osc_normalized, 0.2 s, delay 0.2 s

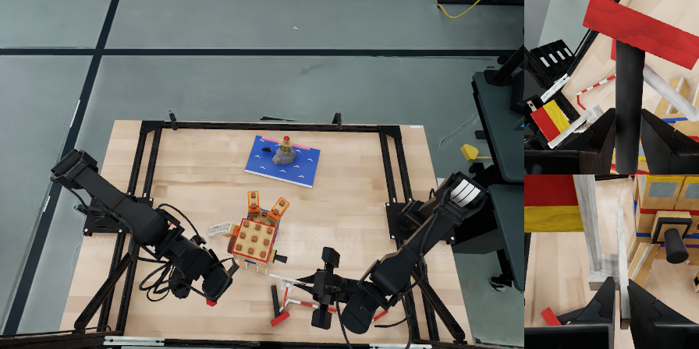R -215 -79 177, 19 84 -51, 98 -21 1, 5. L -211 109 235, -25 -56 -79, 63 52 -57, 16. Camera -307 13 1034, 42 1 -91, 2 -100 0

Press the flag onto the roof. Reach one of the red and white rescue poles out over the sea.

[-0.003, 0.027, 0.070, 0.000, 0.000, 0.000, 1.00, 0.049, 0.017, 0.056, -0.082, -0.021, -0.049, 1.00]
